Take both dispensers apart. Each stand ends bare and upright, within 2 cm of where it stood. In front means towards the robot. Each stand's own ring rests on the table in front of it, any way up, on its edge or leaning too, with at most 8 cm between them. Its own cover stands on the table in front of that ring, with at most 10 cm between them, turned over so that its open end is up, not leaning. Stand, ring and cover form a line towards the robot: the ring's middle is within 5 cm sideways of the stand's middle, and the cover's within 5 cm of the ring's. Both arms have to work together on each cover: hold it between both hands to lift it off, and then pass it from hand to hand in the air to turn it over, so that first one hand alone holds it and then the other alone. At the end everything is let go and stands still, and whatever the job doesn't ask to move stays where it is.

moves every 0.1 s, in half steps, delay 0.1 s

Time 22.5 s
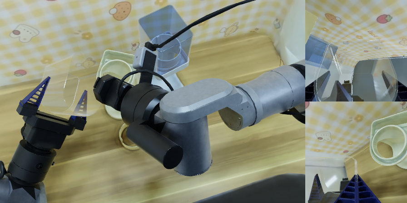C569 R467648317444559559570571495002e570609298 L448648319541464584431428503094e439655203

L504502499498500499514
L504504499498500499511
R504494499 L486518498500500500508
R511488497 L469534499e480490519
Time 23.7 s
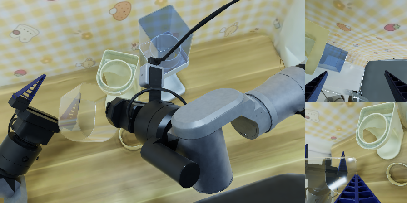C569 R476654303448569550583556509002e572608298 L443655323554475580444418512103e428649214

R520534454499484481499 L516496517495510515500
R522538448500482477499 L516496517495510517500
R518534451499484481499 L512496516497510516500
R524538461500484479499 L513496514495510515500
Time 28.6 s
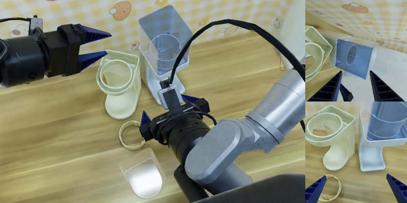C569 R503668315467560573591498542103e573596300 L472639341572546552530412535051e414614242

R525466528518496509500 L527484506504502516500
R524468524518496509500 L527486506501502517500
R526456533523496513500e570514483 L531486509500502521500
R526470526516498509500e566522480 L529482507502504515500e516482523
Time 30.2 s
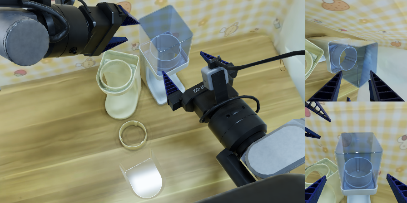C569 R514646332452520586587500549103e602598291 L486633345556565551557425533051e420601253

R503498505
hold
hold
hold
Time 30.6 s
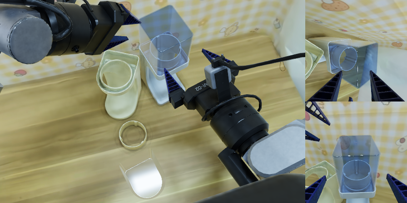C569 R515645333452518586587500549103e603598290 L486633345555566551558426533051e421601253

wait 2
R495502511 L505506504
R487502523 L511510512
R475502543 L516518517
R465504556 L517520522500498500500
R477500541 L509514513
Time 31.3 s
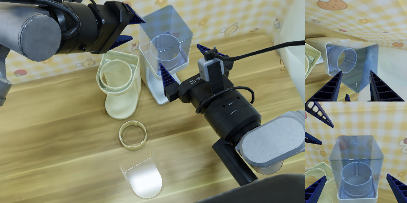C569 R510647340452519586587500549103e601598292 L490636348555566551559426533051e424602255

R477500541e491506504 L509512513
R470508554e483512508 L512518516
R476506545 L511516512
R481504538 L507512512
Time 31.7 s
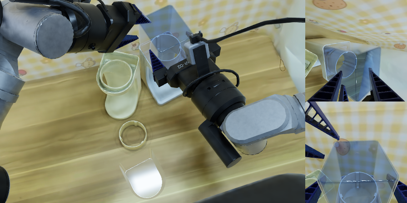C569 R506648348452518586587500549103e597600293 L492639350555566551559426533051e427603257

R476504541 L508512515
R485500529500500500475 L508510509500500500468
R495496511500500500475 L499502504500498500468
R498496501500498500483 L498498501502498501481
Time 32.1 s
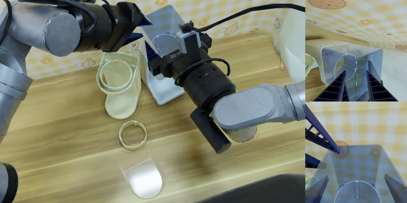C569 R503649354452518586587500549096e594600294 L493641352555566551558426534033e430603258

R496498499500498500483 L500500500502500501490
R494480498502498501483 L502484501500500500488
R494462498 L500466500500500500488
R494434498 L499442502501500498491
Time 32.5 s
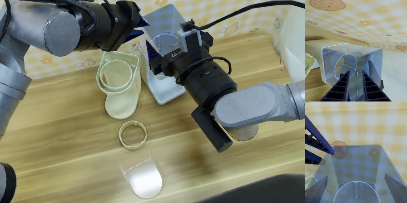C569 R504648355452519586587499549096e595599294 L493639352554567551559427534022e429602258

R490418497 L501428502501500498494
R490424497e514474496 L499434502
R490438497e512484495 L499448502
R491464495 L500474500
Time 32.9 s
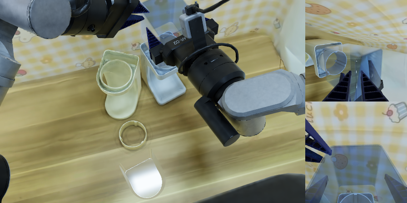C569 R504635355452519586587499549096e598592294 L493626352554567551559426534018e430595259

R490480497 L499490502500500500506
R491490495
R490490497
R490490497
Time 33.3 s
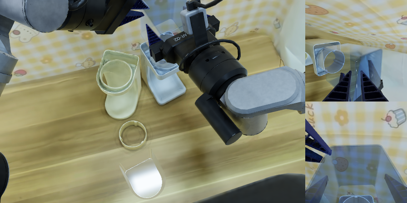C569 R504634355452519586587499549096e598592293 L493624352554567551559426534018e430594260

R491490495
R491490495
R490490497
R490490497 L490490491501500498528
R490488497 L482478482500500500528
R509488505504508509490 L480490482504506509540
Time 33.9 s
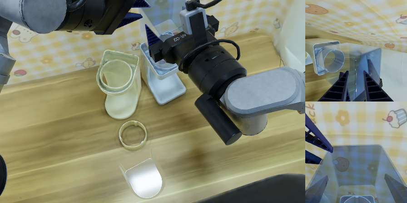C569 R503633354452518586587500549096e598593294 L491623350554567551559426534043e429594259

R525492514508518515490 L489506482507512519540
R539500518509524517490 L496526486509516528540
R548502522510526522490 L501536490511520532530
R549502525512528522490 L505542489509520532516
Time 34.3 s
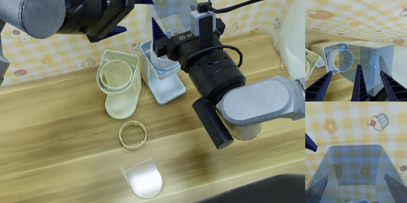C569 R509632357462508592592507538096e597598294 L490626348548571551572435524092e428592258

R549502525512530522490 L505542489509520532506
R550502523512528522490e486558492 L505540491509520532500
R551502523512528522490e487558488 L505542491509520532500
R553504524512530524490 L505542491511520532500
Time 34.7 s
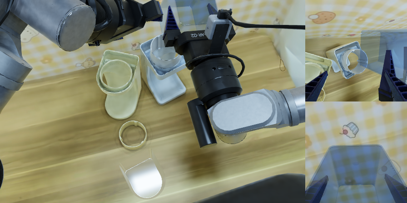C569 R521633363484494599596522517096e594609292 L491636346536578550589455506103e430592260

R551500523512530524490 L505540489511522532500
R558508509510520524490 L520534487508520529500
R564516494511512526490 L532532484506518529500
R552518492508508517490e528536469 L527522487505512520500
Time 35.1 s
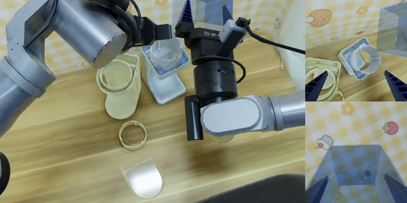C569 R531634365500485599592538506096e592616290 L493642345527582551596474492103e433592261

R545520490504504514490e531536465 L522516488506510516500e521508508
R547516489505502520490 L522516490505510518500e522508509
R547518489506502516490 L531518486502510515500
R534512489505502512490 L519512491502508513500
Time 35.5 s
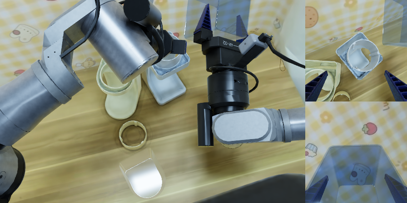C569 R541638363504482598587549505096e598622284 L499646342520583552598487483103e438593263

R523508492502502507490 L510506495502504509500
R518504495502502507490e515520477 L507506496502504507500
R518502495504502507490e516522473 L507506496502504507500
R520506495502502507490 L510506495502504507500
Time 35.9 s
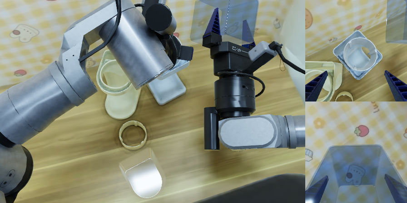C569 R546640361506480598584554506096e601624281 L501648341517583553598494479103e441592264

R515502498503500505490 L507504496501502504500
R513500498503500505490 L506506495501502504500
R513502498503502505490 L505504497501502504500
R513502498e508514481 L507504496500504506500
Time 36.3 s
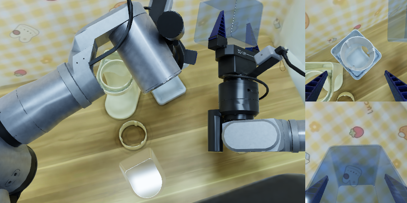C569 R548642360507479598582557506096e603626278 L503649341515583554597497477103e443592265

R511500497501500504490e508514479 L505504497
R507498498
R502494501
R499494502
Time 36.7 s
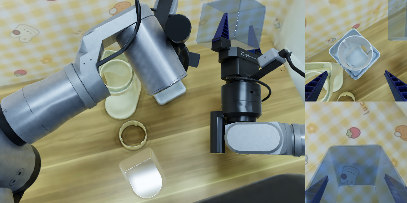C569 R550643360508479598581559506096e605627275 L504650340514583553597499476103e444592265

R501494502
R501494502
R501494502
R500494500
R500494500
R500496500
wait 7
L503516511
L506532523
L507550533
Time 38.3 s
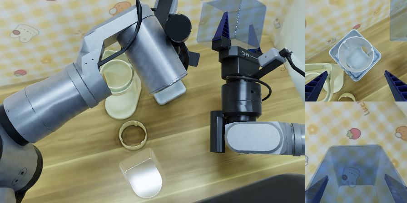C569 R550642360508479597580559506096e605627275 L504652342514583554597500476103e445593266

L507558540
L504546530
Re499512489 L503538526
Re500514487 L505536526
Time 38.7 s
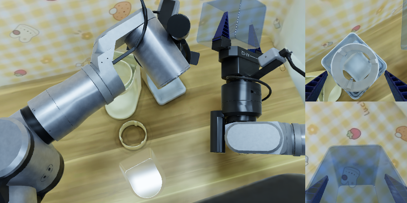C569 R550641360508478597580559507096e605628275 L506662349514583554597500476103e452598266

R502504501 L502526515
L498508506500498500460
L499500502500500500460
L501500502500500500473
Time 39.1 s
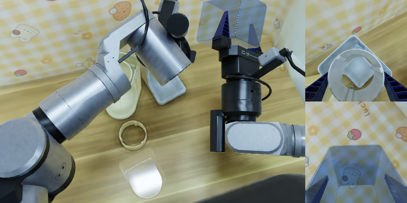C569 R550641360508479597580559506096e605629274 L506665351513583553597500476080e455600267

L501502502500500500484
L500486500501500498484
L500474500501500498484
L501470502
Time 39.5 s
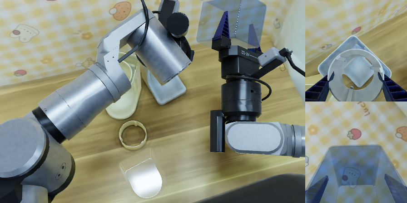C569 R550642360508479597580559506096e605629274 L506664351513584553597500476080e455599267

Re498510491 L504482501
Re498510491 L502486501
L500484500
L502482501
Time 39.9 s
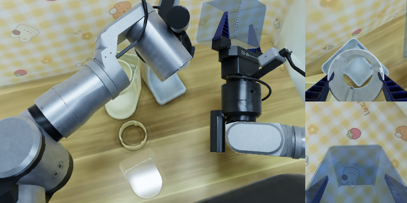C569 R550642360508479597580559506096e605630273 L506661351513583553597500476080e455597267

L502482501
L502484501
L500484500
L500488500e499482502
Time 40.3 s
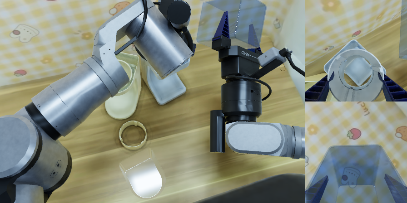C569 R550642360508479597580559506096e605630273 L506658351513583554597500476080e454596267

L501492502e500484500
L499496504
hold
hold
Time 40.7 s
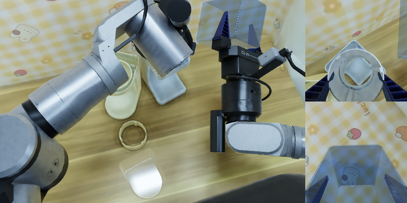C569 R550642360508479597580559506096e605630273 L506657351514583554597500476080e454594267

hold
R502502494502498509490 L510500474
R503502488503496518490 L518504447
R504506487503496520490 L525510430499506502490
R502504486502496521490 L525510430499506502490
R503504484500496521490 L525508430
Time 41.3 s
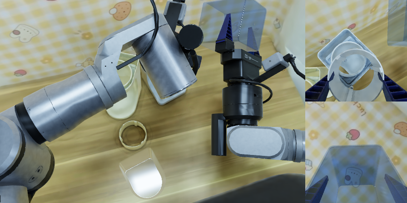C569 R551642358508478597572568510096e606631271 L510657341514583554597499476080e449594266

R503502490500498513490 L516506453
R503502490502496515490 L515508455
R504502487503496520490 L515510442
R505504485502496521490 L525514428500504500490e491524495
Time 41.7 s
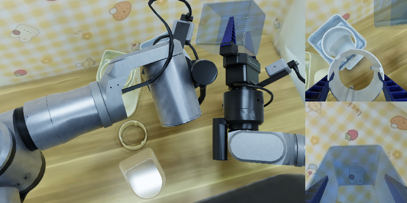C569 R551643355508478597561578513096e607632269 L514659328514583554597500476080e446595266

R503502490500498513490 L514508458e495522496
R503502490500498513490 L511532476
R503502488503496520490e506510481 L508554481500502500490
R503504488501496519490e506510479 L508564473
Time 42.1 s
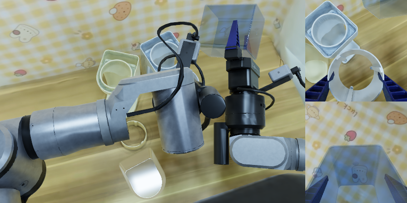C569 R551643353508477597551585516096e608633267 L516665321515583554596500474080e445600265

R505504489499496516490 L505562485
R503502488501496517490 L505570491
R503502488503496518490 L502576492498502499490
R502502492501498511490 L502550494
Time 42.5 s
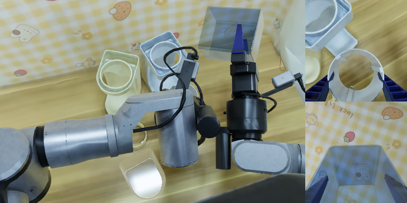C569 R552643350508477597538591518096e608634264 L517679319516583554596500472080e446607263

R502504492501498511490 L499548496e505538489
R503504488502496515490 L503560497e508546486
R503504488501496517490 L503576490498502499490
R502504492499498510490 L502550494
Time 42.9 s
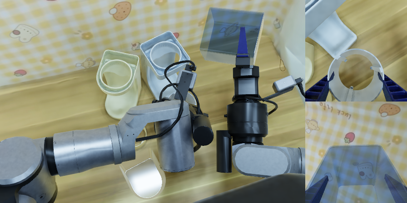C569 R552644349508477597530593520096e609635263 L517689318516583553596500472080e447614262

R503502490501498511490 L499550496
R503502488501496517490 L503560497
R503506488501496517490 L498576491
R503504490500498513490 L499562496
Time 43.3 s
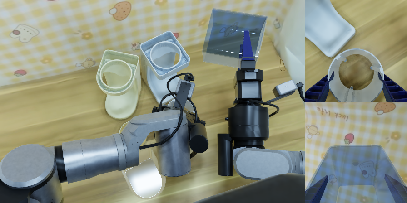C569 R552644347508477597518596522096e609635261 L518702317517583553596500471080e449621259

R502504492500498508490 L499552498
R500502494500498506490 L501536498
R499502496 L499528498
R501502496 L500514500500500500525
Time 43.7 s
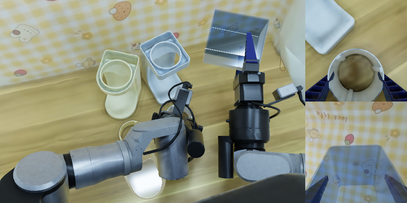C569 R553644346508477597514597522096e610636260 L517710317516583553596500471080e451625257

R501502498 L501504498500500500525
L501482496500500500518
L500468494
L501464498
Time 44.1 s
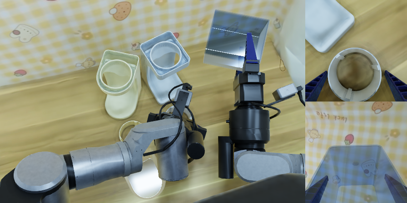C569 R553644346508477597514597522096e610636260 L517709316516583553596500471103e451625257

L501480498
L501484498
L499482498
L501480498
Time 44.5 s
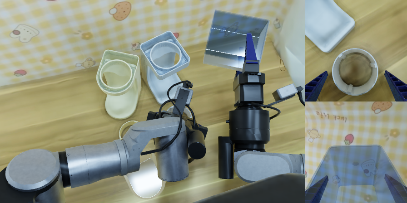C569 R553644346508477597514597522096e610636260 L517705316516583553596500471103e449623258

L501484498
L501486498
L501486498
L501484498
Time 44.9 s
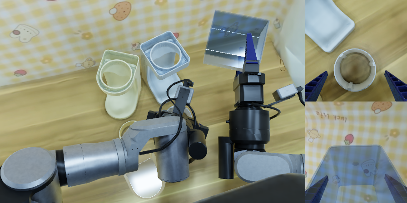C569 R553644346508477597514597522096e610636260 L517702315516583553596500471103e448621259

L500488500
L499494502
hold
hold
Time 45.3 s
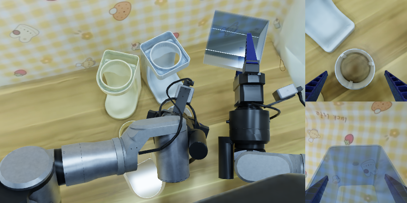C569 R553644346508477597514597522096e610636260 L517700315516583553596500471103e446620259

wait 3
R496502493498498508490 L494480505498498491460
R493502488497496516490 L490462512498496485460
R491504483496496522490 L486444519498492479460
R487502480495496524490 L488436519497490474466
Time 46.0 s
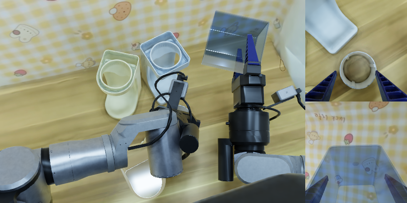C569 R552644344508479597504598520096e610636259 L515693317523582552596490474058e441618258

R488502484494496519490 L488446519498492479479
R488502484494496519490 L491446516498494479492
R487502482496496522490 L489438518497492474500
R491502483497496518490 L486446519498492479500e464500481
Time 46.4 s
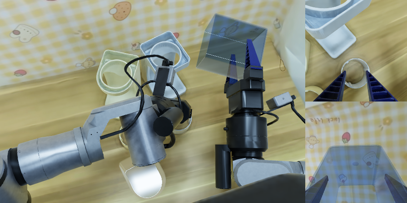C569 R549645341508484598490598517096e609637258 L512682320532579552595476480037e433615256

R491502483496496520490 L489448516498492479500e468504480
R487502482495496524490e497514476 L487442515497490474500
R488502484496496520490e496512478 L484446518500492479500
R492498485496496520490 L491446516498492479500
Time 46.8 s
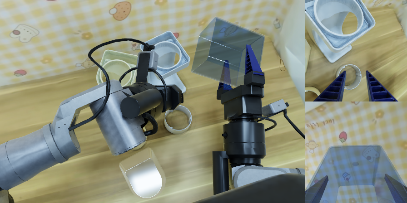C569 R547645337507488599473595513096e609640254 L509669325542574553590459487037e425613253

R490498485496496522490 L497436516498492472500
R489500488497496518490 L495448515500494479500
R490500491497496518490 L506450508498496479500
R490500493498496522490 L517438505498498472500
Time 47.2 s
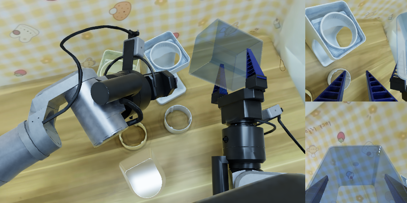C569 R545645334506491599459591510096e608641253 L509658327552567554582443492037e421611250

R492502493497496518490 L512448508500498479500
R495500496497498516490 L511458505499496481500e498514493
R495500496497498516490 L514458502499496481500e498516491
R495500496498498514490 L512462501499498483500
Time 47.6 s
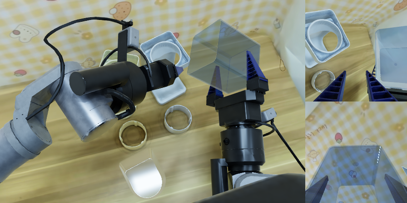C569 R543645333504494600449585508096e608641252 L511648328559559555574433493037e420612249

R495500496499498512490 L512468501500500485500
R496498499500498508490 L505478504500500492500
R498498499498498506490 L503484503500498494500
R498500499498500506490 L503484503500498494500
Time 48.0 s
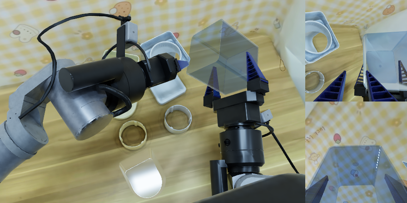C569 R543645333503495600442581506096e608642251 L513642328564554555568427494037e419612248

R498500499 L506486502500500492500
R498500499501500504490 L504488501500500494500
R501498498501500504490 L501490502500498494500
R499498498499498504490 L501486502500498494500
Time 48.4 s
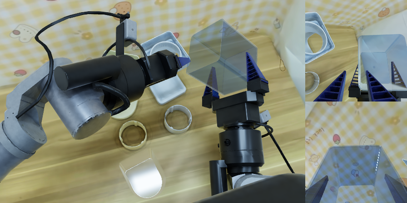C569 R542645332503496600439579505096e608642251 L514639328566551555564424494037e419613248

R498500499499498504490 L504490501
L502494501
hold
hold
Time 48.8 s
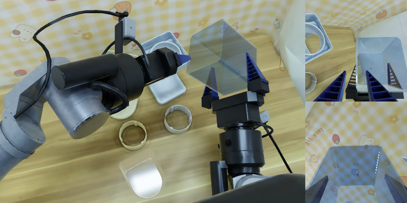C569 R542645332502496600438578504096e608642251 L514638329567550555563422495037e420613248

hold
L509506511
L519514520501500498500
L532526532
L538534542501498498500
L532528539
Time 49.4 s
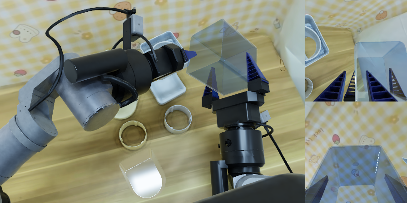C569 R542645332502496600438578504096e608642251 L519641334567549556562422494037e424614251

L523524530
L510512515500498500464
L503506503500500500464
L500502500500500500478
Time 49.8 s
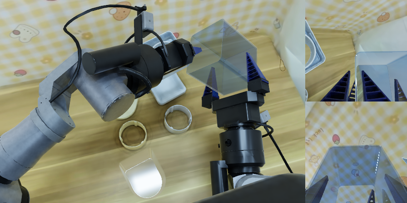C569 R542645332503496600438578504096e608642251 L523644338567548556561421495012e430616254

hold
R501500498499500502514
R501500498499500502508
R515512490500500500506 L493496502
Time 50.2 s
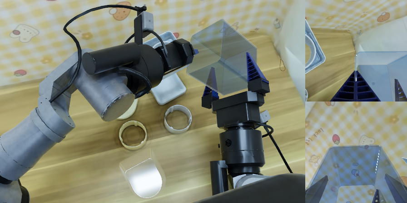C569 R542645332502496600437578504100e608641250 L523645338567549556561421495002e430616254

R530526482 L486490504
R545540476499502496500 L477490500503502505499
R552544472500502494500 L471494493504502507499
R534528483500502494500 L478498496502502507499
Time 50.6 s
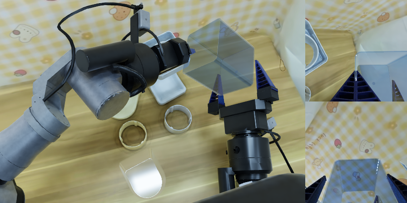C569 R549650329503496600437578505103e612639247 L520643338567549556563423494002e428615253

R523518492501504490500 L481518478506506514499
R526512495502504486500 L479536458510510524499e478508481
R523512494501504488500e508498481 L483534464506508521499
R523510494501504488500e506500479 L488530463507508519499
